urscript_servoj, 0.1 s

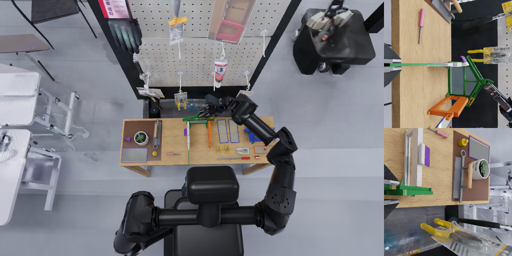R joints -58 -29 67 -73 -24 22 57, 525 -24 229, -1 71 -71, 100 2 0, 19. L joints 26 26 -58 -93 1 -26 61, 183 64 114, 97 0 -26, 0 -100 -1, 4. Camera 63 48 1354, 32 -1 -95, -3 -100 0
servoj([-1.0100, -0.5047, 1.1741, -1.2815, -0.4259, 0.3895, 0.9948]) # right
rq_move(209) # right
servoj([0.4517, 0.4504, -1.0188, -1.6293, 0.0122, -0.4548, 1.0726]) # left
rq_move(245) # left

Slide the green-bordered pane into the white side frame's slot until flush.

servoj([-1.0053, -0.4907, 1.1773, -1.2643, -0.4217, 0.3815, 0.9894]) # right
rq_move(207) # right
rq_move(255) # left
